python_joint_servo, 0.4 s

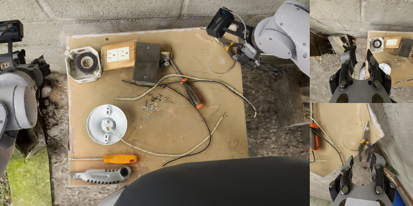R joints -16 -53 -5 -70 -21 -15 53, 484 -202 64, 12 16 -98, 81 -58 0, 51. L joints 80 -50 -75 -116 55 31 -66, 440 307 186, 58 5 -82, 9 -100 0, 27. Camera 192 38 1065, 16 -1 -99, -4 -100 0
right.servo_j([-0.271, -0.920, -0.084, -1.214, -0.367, -0.257, 0.934])
right.gripper.move(0.051)
left.servo_j([1.401, -0.865, -1.312, -2.018, 0.953, 0.549, -1.157])
left.gripper.move(0.027)

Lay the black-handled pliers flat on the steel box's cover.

right.servo_j([-0.281, -0.935, -0.085, -1.154, -0.370, -0.280, 0.910])
right.gripper.move(0.052)
